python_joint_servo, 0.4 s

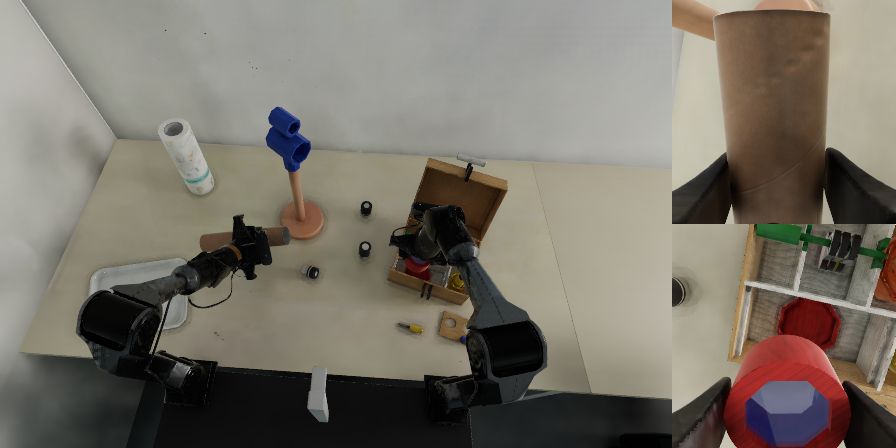R joints 16 90 -66 0 65 22, 299 -225 161, 11 1 -99, -14 -99 -3, 61. L joints -16 90 -31 17 -13 50, 347 185 108, 69 -25 -68, -72 -20 -66, 50. Camera -97 -41 1021, 48 2 -88, 6 -100 1
right.servo_j([0.278, 1.574, -1.157, 0.008, 1.130, 0.378])
right.gripper.move(0.061)
left.servo_j([-0.285, 1.564, -0.534, 0.305, -0.219, 0.867])
left.gripper.move(0.050)

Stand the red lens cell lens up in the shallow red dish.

right.servo_j([0.278, 1.697, -1.181, -0.094, 1.139, 0.519])
right.gripper.move(0.020)
left.servo_j([-0.161, 1.597, -0.622, 0.299, -0.043, 0.964])
left.gripper.move(0.008)
